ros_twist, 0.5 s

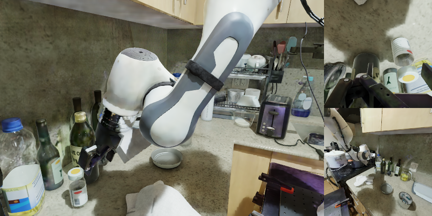R 610 268 141, 43 2 -90, -1 100 2, 75. Camera 214 579 471, 50 -81 -31, -85 -53 2

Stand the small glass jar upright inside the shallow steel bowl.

twist: {linear: {x: 0.013, y: 0.035, z: 0.000}, angular: {x: -0.01, y: -0.03, z: 0.01}}
gripper: {position: 0.076}
